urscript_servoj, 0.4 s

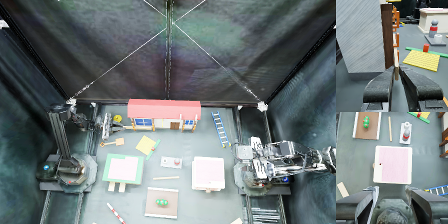R joints -1 -50 20 1 92 0, -5 -300 342, 0 45 -89, 100 1 1, 37. L joints 88 32 50 88 -90 -6, 248 239 62, -1 -100 -1, -100 1 -1, 5. Camera -216 4 1238, 43 -1 -90, 2 -100 2
servoj([-0.0092, -0.8725, 0.3452, 0.0093, 1.6061, -0.0030]) # right
rq_move(107) # right
servoj([1.5320, 0.5672, 0.8702, 1.5324, -1.5733, -0.1133]) # left
rq_move(235) # left

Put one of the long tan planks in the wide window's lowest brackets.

rq_move(106) # right
servoj([1.5173, 0.5687, 0.8654, 1.5198, -1.5724, -0.1096]) # left
rq_move(255) # left
